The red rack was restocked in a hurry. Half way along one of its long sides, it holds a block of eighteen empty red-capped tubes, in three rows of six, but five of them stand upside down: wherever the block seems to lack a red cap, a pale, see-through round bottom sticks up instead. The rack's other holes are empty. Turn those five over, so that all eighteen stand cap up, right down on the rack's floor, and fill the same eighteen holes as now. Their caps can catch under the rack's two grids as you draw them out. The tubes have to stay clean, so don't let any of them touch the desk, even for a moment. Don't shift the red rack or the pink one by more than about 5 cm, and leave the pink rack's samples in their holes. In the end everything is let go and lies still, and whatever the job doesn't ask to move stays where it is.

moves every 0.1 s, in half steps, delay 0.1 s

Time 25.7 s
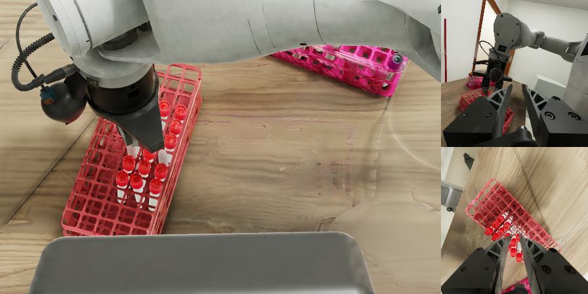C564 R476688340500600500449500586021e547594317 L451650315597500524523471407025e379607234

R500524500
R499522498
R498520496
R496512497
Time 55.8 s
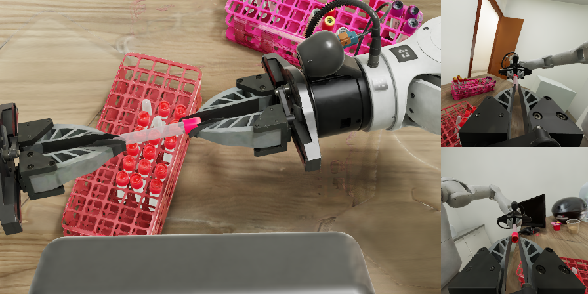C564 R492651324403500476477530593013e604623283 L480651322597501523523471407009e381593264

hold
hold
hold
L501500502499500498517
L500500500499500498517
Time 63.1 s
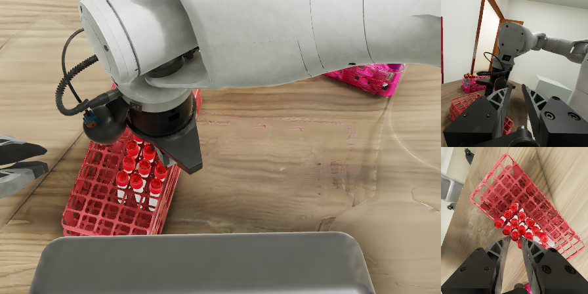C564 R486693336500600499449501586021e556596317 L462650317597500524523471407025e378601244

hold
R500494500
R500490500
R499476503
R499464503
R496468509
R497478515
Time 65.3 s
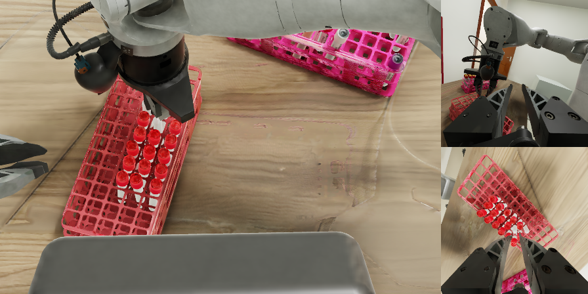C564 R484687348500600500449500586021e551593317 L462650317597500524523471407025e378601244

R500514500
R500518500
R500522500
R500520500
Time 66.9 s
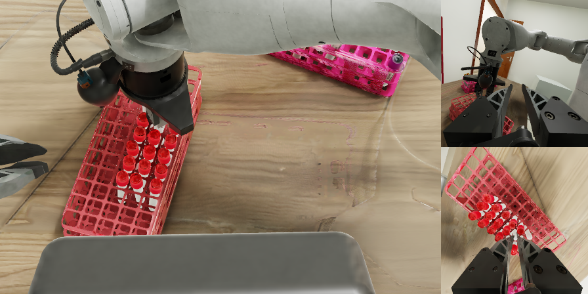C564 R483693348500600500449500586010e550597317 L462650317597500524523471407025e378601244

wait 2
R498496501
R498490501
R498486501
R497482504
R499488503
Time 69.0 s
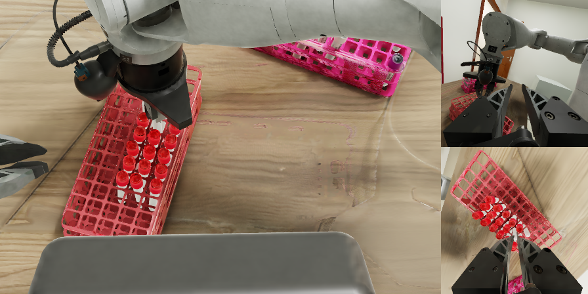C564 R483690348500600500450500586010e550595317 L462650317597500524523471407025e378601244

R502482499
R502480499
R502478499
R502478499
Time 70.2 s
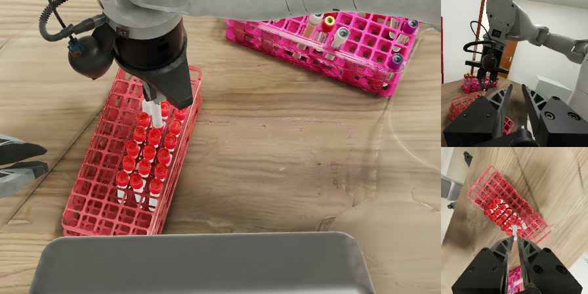C564 R483679348500600500450500586010e552589316 L462650317597500524523471407025e378601244

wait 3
R500496500
R500492500
R500478500
R500468500
R499460503
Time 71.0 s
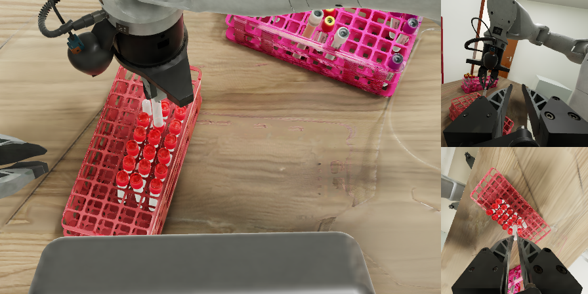C564 R484676347500600500450500586010e553587316 L462650317597500524523471407025e378601244

R499456503
R502460499499508507491
R502468495497512515491
R507478487491516525491
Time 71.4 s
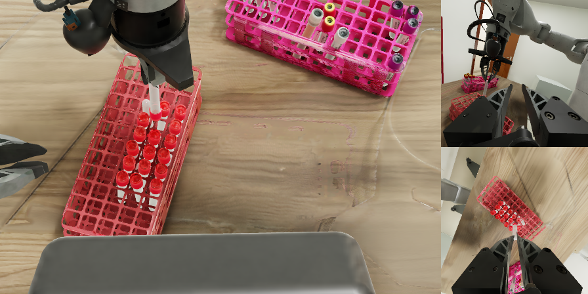C564 R484668347495600499454499589010e559585315 L462650317597500524523471407025e378601244

R507484480489520534491
R513488474483524544491
R512486468479524553491
R516484466475526557491 L503500501
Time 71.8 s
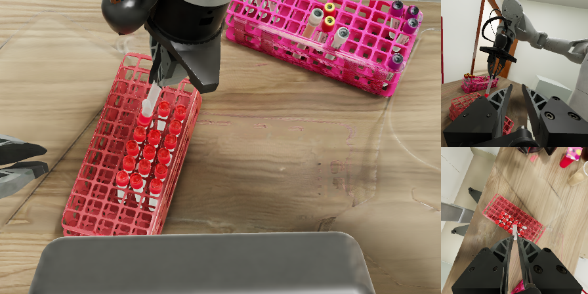C564 R486663343464593492470497595010e578593309 L462650317597500524523471407025e378601244

R515482462469524560491
R518482463467522560491 L508500502
R522482465465520561491 L514500504
R522482465464516559491 L523502504
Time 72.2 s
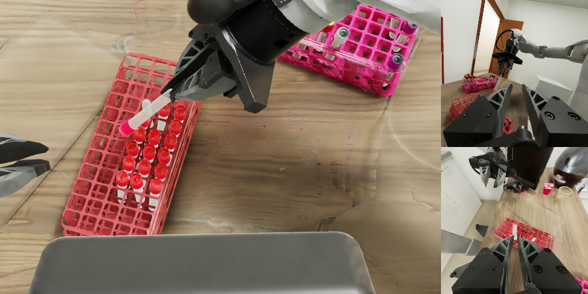C564 R488658336430569482483508598010e595605299 L463650318597500524523471407025e378601245

R523486467463514557491e541570434 L527502503
R519486469466510555491e526566444 L530502501
R521490472470508553491 L533502502
R519492476479504544491 L531504503
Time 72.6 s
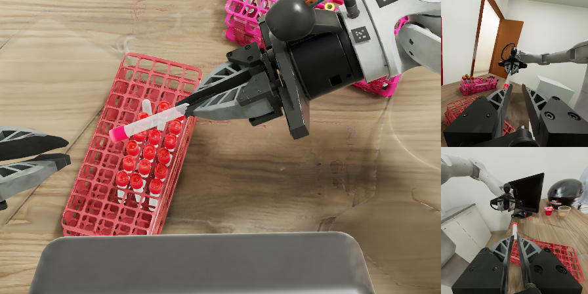C564 R492652329406523476482526595010e604618286 L469650320597500524523471407025e378597251

R516496480484502536491 L529504502
R511496487489502526492 L521504500
R507502492492502518491 L515502498
R503502496497500511492 L507502501
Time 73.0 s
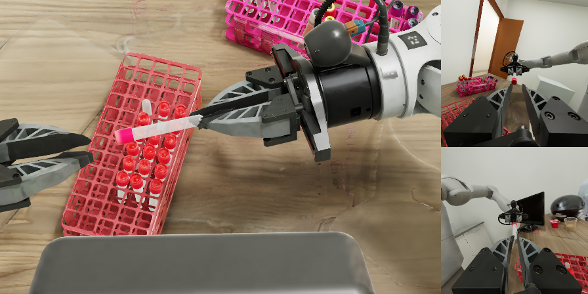C564 R495650326403501476478529593010e605623282 L473651320597500524523471407025e379595256

R499506498
hold
hold
hold
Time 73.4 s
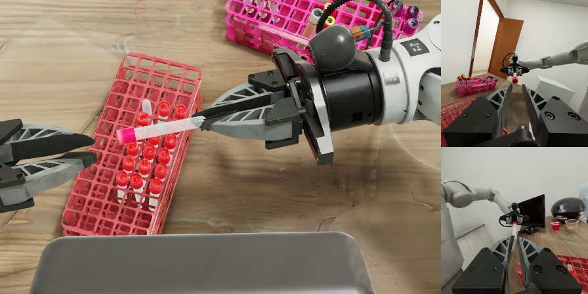C564 R495651325403500476477529593010e604624282 L473651320597500524523471407025e379595258

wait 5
L503500501
L505500502
L514498504
L521498505
L530498504
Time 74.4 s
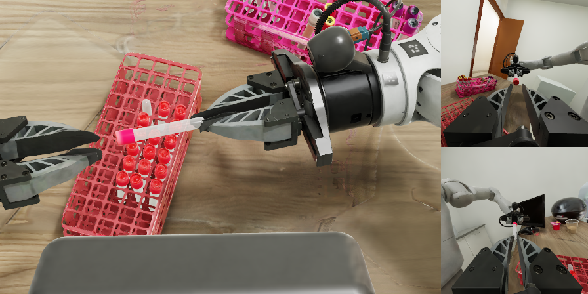C564 R495651326403500476477529593010e604624282 L475651321597500524523471407025e380594260

L535500506
L532500505
L528502501
L518502499
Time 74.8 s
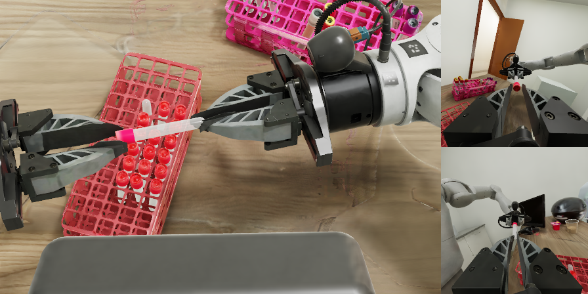C564 R495651326403500476477529593010e604624282 L481650323597500524523471407025e382593266

L511500499e509488520
L504500500500500500475e506490515
L504500498500500500475
L502500499500500500487
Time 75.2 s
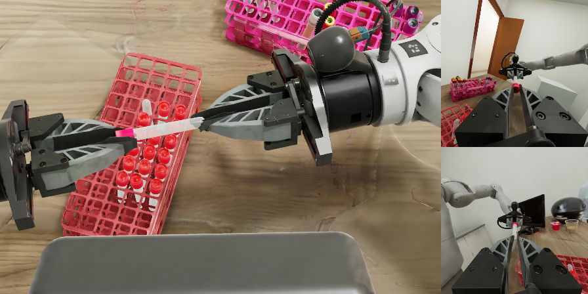C564 R495651326403500476477529593010e604624282 L482651323597500524523471407013e383592269

L502498499500500500487
L502498499500500500487
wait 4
R500498500500500500517
R500498500500500500517
R500500500500500500514
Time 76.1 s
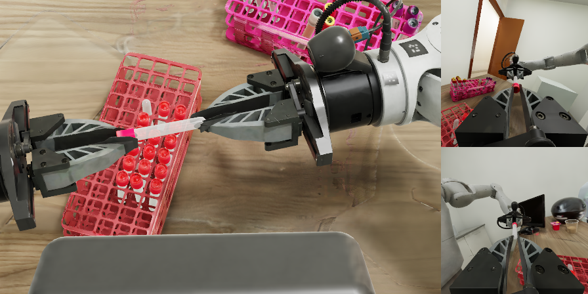C564 R495651326403500476477529593024e604624282 L483650322597500524523470407013e383591269

R500500500
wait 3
R504500500
R508500502
R521500505 L498502501
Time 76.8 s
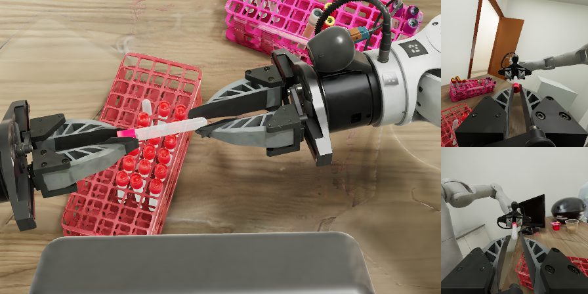C564 R495651325403500476477529593025e604624282 L483650323597500524523471407013e383591269

R531500510
R539500513 L502504504498500508490
R542500514 L503506505496500514490
R535498513 L502504515498500522490
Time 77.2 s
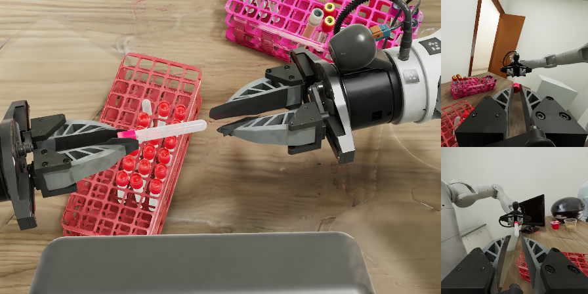C564 R502651326403500475476530592025e605623281 L483652323597506524525470408013e382590268

R525498512 L502510520499500530490
R514498508 L503508526509504541490
R507498505 L502508529516508546490
R504496503 L504510532525514554490
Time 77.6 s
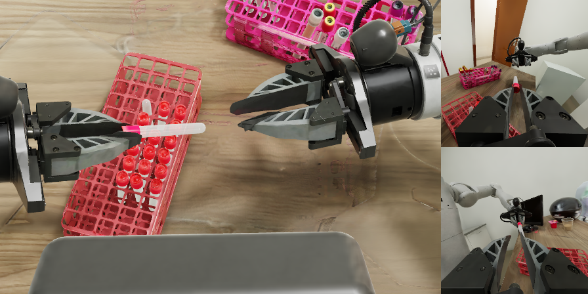C564 R505651328403500476477530593025e606622280 L483656328592532522530480407013e384583268

R502496504 L504514532531520561490
R501496502 L507514533536532565490
L508516535537538567490
L506518536535546568490
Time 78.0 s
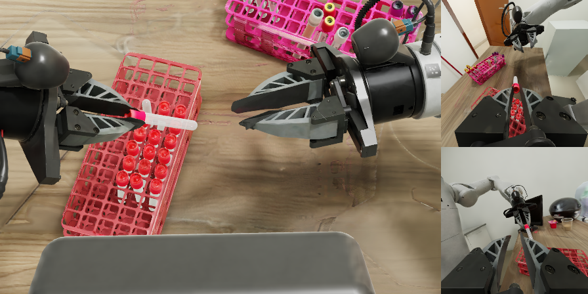C564 R505651328403500476477530593025e606622280 L483660334573566518512513402013e393569276

L505520534532552567490e592430568
L505522534527558565490e601444568
L507522530520562562490
L507524528514562559490
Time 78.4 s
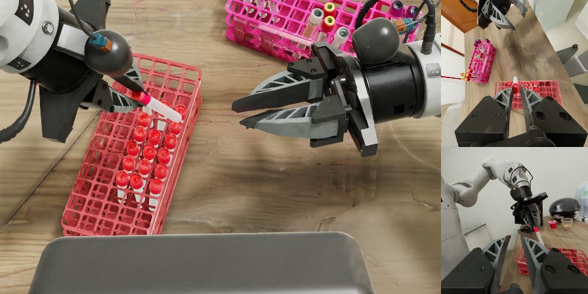C564 R505651328403500476477529593025e606622280 L483664341542590510463527411013e412557288

L506522527508562555490
L504522523503556546490
L505520522500552541490e587510541
L503516514499542530490e563516531
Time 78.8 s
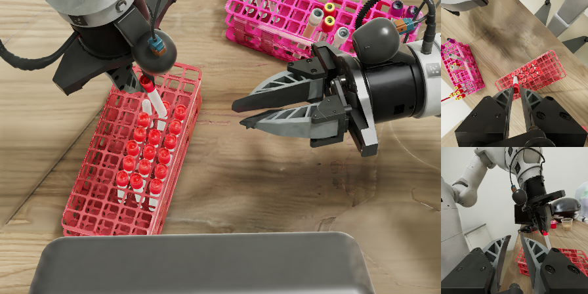C564 R505651328403500476477529593025e606622280 L482668346510599503424510436013e432553297

L509514511496534523490
L503510505496520514490
L504506503499510507490
L499504498
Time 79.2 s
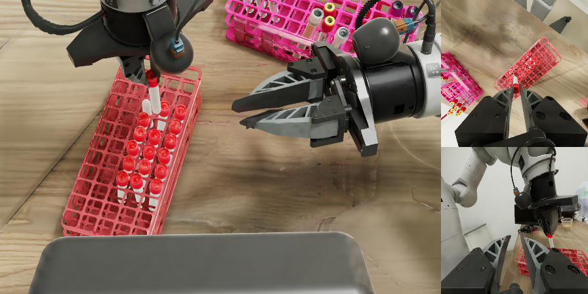C564 R505651328403500476477529593025e606622280 L484669348501600501415501448013e440555301

hold
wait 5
L500502500
L502504499
L501510497
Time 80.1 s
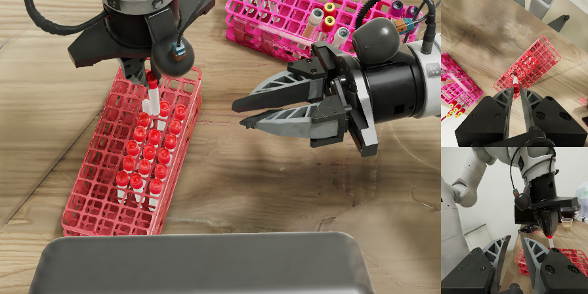C564 R505651328403500476477529593025e606622280 L484670348500600500414500449013e441556301

L503516496
L503524496
L503530496
L502536499
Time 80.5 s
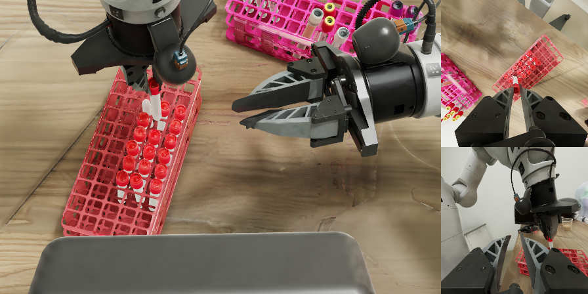C564 R505651328403500476477529593025e606622280 L484674347500600501414500449013e442558303

L502540499
L500542500
L500544500
L498544501e496532518
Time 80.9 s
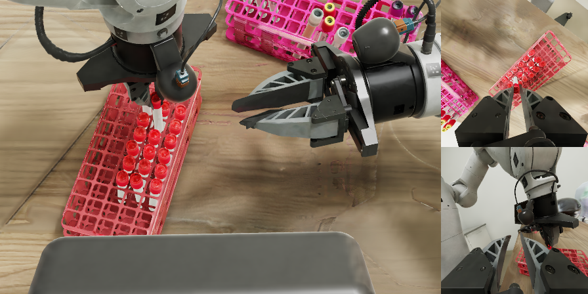C564 R505651328403500476477529593025e606622280 L484681347500600500414500449013e443561305

L499542498e495532516
L503538496
L503536501
L501530502
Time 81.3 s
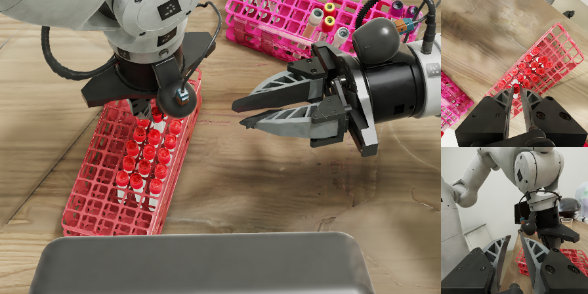C564 R505651328403500476477529593025e606622280 L484689347500600500414500449013e443567308

L500524500
L502514499
L502510499
L501504502
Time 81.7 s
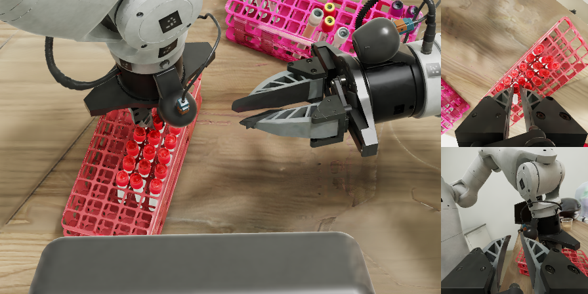C564 R505651328403500476477529593025e606622280 L484693347500600500414500449013e444569310

hold
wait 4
L500500500500500500514
L500500500500500500507
hold
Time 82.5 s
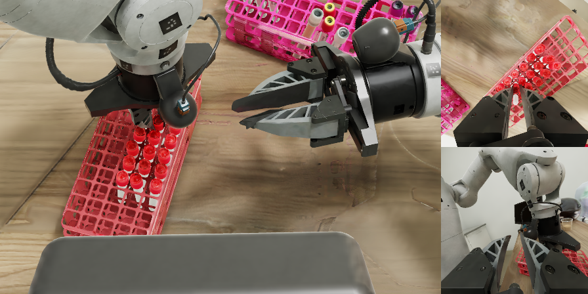C564 R505651328403500476477529593025e606622280 L484693347500600500414500449022e444570310

hold
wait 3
L500494500
L500490500
L501476502
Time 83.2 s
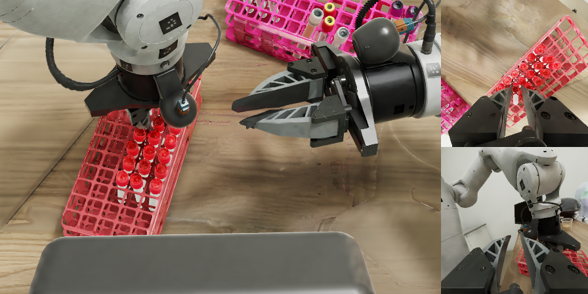C564 R505651328403500476477529593025e606622280 L484692347500600501414500449020e444569309

L500466500
L497468506
L494478510
L489488517
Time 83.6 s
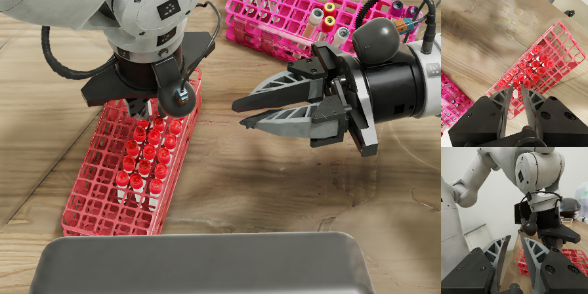C564 R505651328403500476477529593025e606622280 L483688348500600500414500450020e443567308

L486494524
L484498525
L484502520
L487500514
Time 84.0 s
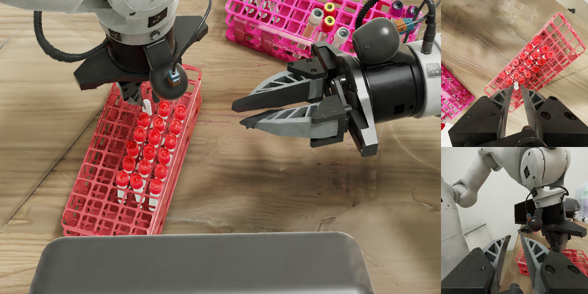C564 R505651328403500476477529593025e606622280 L481687353500600501414500450020e442567308

L489500509
L493500504
L496500500
hold
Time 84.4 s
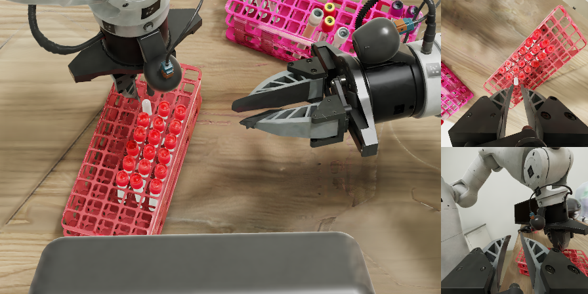C564 R505651328403500476477529593025e606622280 L480687354500600501414500449020e442568309

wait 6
L500502500
L500504500
L500510500
L500514500
L500520500
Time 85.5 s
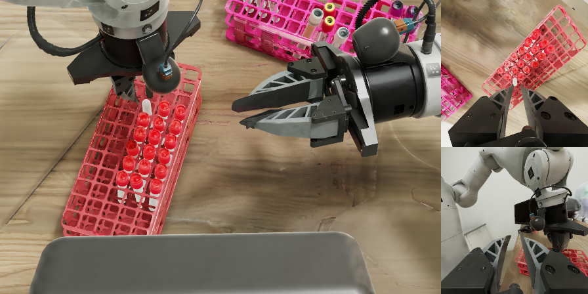C564 R505651328403500476477529593025e606622280 L479688354500600500414500449020e442569309

L501524502
L501522502
L503518501
L503512501
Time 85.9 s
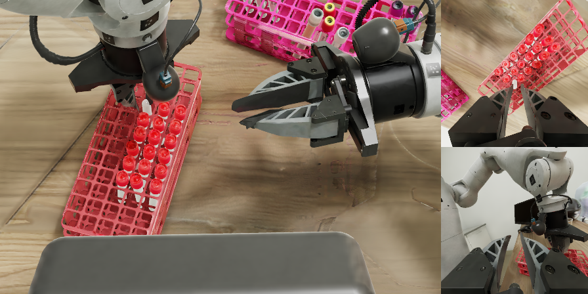C564 R505651328403500476477529593025e606622280 L479692354500600500414500449020e442571310

L503508501
L501504502500500500480
L501502502500500500480
L501500502500500500491
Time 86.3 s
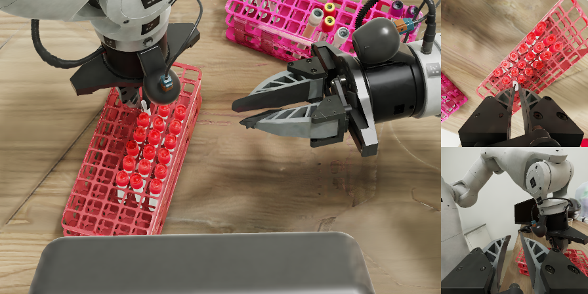C564 R505651328403500476477529593025e606622280 L479693354500600500414500449010e443572310

L502500499500500500491
L502502499500500500491
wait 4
L500496500
L499490503
L499486503
L499482503
L499488503
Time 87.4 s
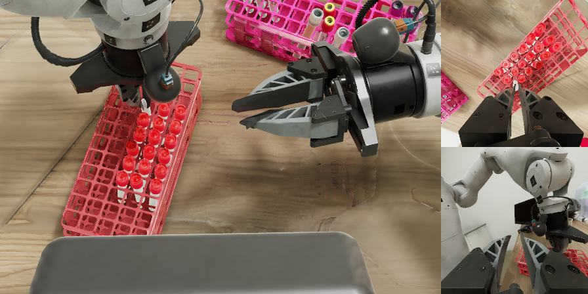C564 R505651328403500476477529593025e606622280 L479692354499600500414499449010e443571310

L499492503
L499494503
L499496503
L499496503
L499496503
L498496501
hold
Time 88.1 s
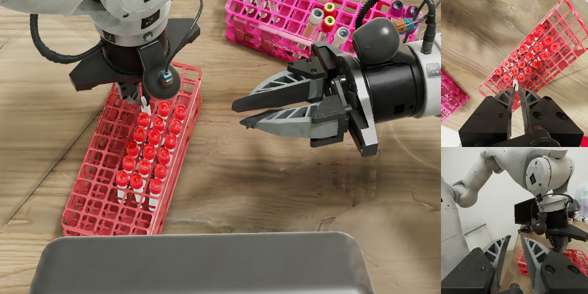C564 R505651328403500476477529593026e606622280 L479691354500600500414500449010e443570310

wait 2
L500498500
L501498502
L501492502
L500488500
L500484500
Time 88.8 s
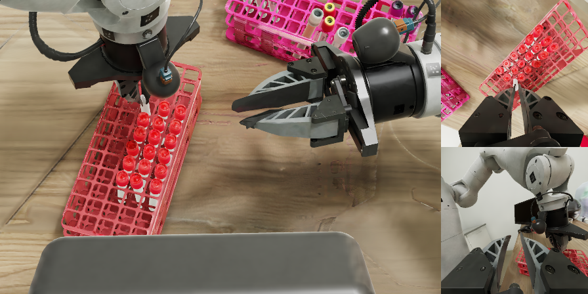C564 R505651328403500476477529593025e606622280 L479689354500600500414500449010e442569309

L502482499
L503478501
L503476501
L502476499
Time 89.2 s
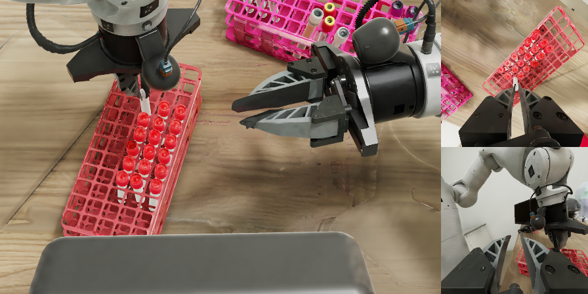C564 R505651328403500476477529593026e606622280 L480685354500600500414500449010e442567308

L502476499
L500478500
L501478502
L502482499
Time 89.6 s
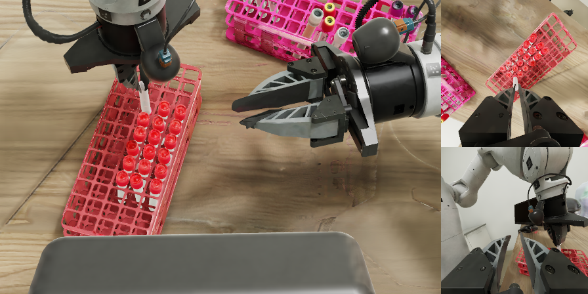C564 R505651328403500476477529593026e606622280 L480682354500600500414500449010e441565307

L503486501
L500492500
L500494500
hold
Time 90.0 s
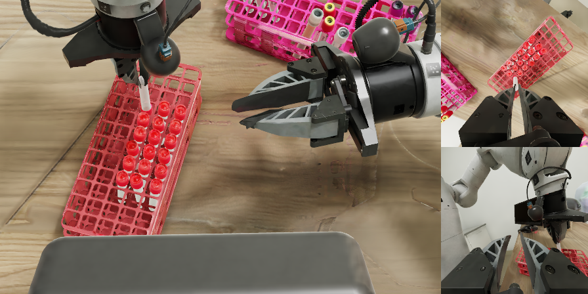C564 R505651328403500476477529593026e606622280 L480679354500600500414500449010e441564306

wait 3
L502496499
L500494500
L500480500
L500468500
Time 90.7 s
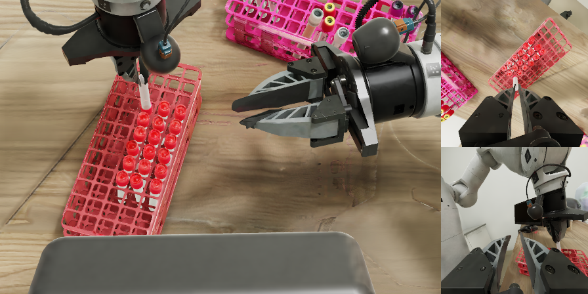C564 R505651328403500476477529593026e606622280 L480678354500600500414499449010e441563306

L502458504
L501454502502496499491
L500460500503486494491
L501468497503476489491
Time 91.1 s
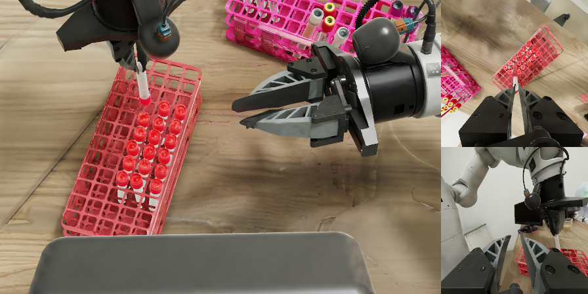C564 R505651328403500476477529593026e606622280 L480670353500600500415500447010e438559303

L500478488503466480491
L500484484503458473491
L498486476500450466491e401508466
L498484471497444458491e383520457
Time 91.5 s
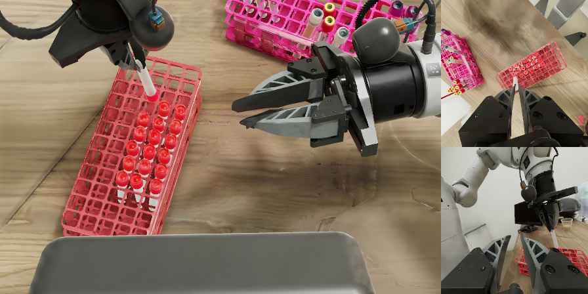C564 R505651328403500476477529593026e606622280 L480666351515599504433513426010e428557298

L501482465493442447491
L498480463490440444491
L494480460483440441491
L496480459479444436491
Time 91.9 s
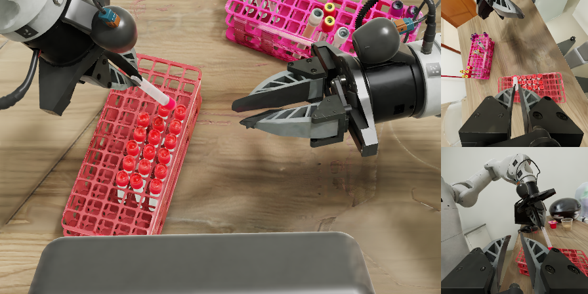C564 R505651328403500476477529593026e606622280 L481662342551585512483524404010e402566284

L496480459472450433491
L495480457470454432491
L493484458468460433491e432600410
L495484457468468433491e452594417
